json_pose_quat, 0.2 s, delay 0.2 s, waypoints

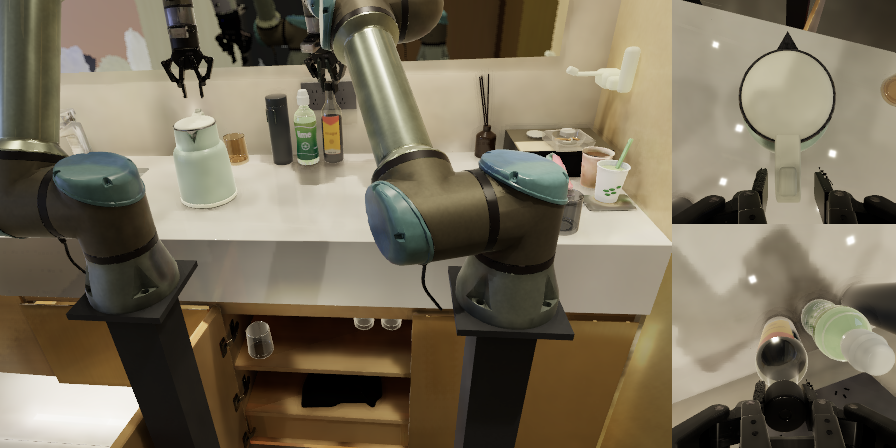R 810 65 238, 16 -6 -99, 37 93 0, 33. L 641 420 275, -20 -5 -98, -26 96 1, 40. Camera -611 -143 592, 86 13 -50, 12 -99 -6
{"right": {"position": [0.810, 0.065, 0.238], "rotation": [0.085, 0.185, 0.979, -0.015], "gripper": 0.033}, "left": {"position": [0.641, 0.420, 0.275], "rotation": [0.105, 0.132, -0.986, 0.011], "gripper": 0.040}}

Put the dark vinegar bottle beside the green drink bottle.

{"right": {"position": [0.810, 0.064, 0.230], "rotation": [0.083, 0.185, 0.979, -0.017], "gripper": 0.000}, "left": {"rotation": [0.104, 0.132, -0.986, 0.011]}}
